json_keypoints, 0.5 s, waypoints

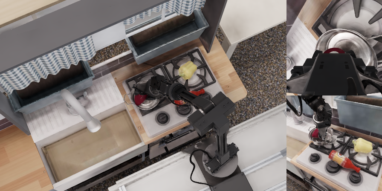R 297 112 49, 29 31 -90, -61 -66 -43, 38. Camera -77 281 1429, 26 -12 -96, -42 -91 0
{"arm": {"points": [262.1, 75.0, 157.4, 315.2, 131.6, 61.4, 279.4, 93.0, 36.5]}}

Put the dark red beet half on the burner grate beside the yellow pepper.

{"arm": {"points": [267.0, 68.5, 191.7, 309.4, 111.7, 87.6, 297.0, 98.5, 79.0]}}
